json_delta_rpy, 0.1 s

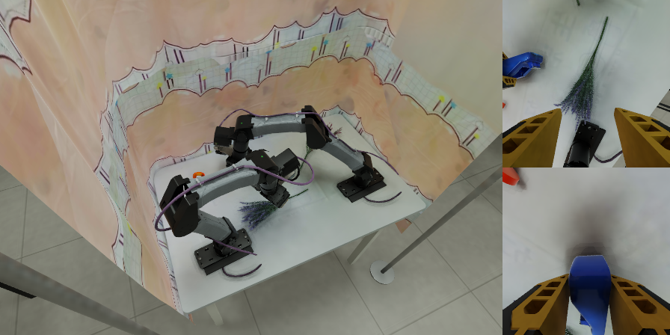R 275 124 45, 8 11 -99, 57 -82 -5, 42. L 45 97 148, 17 -24 -96, -93 -36 -7, 65. Camera -385 393 983, 54 -27 -80, -45 -89 0

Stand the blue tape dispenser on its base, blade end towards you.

{"right": {"position": {"x": 2.0, "y": -0.4, "z": -2.6}, "rotation": {"roll": 1.4, "pitch": 0.8, "yaw": -1.5}, "grip": 0.27}, "left": {"position": {"x": 5.4, "y": -2.2, "z": 1.5}, "rotation": {"roll": -2.3, "pitch": -0.3, "yaw": 2.7}, "grip": 0.72}}
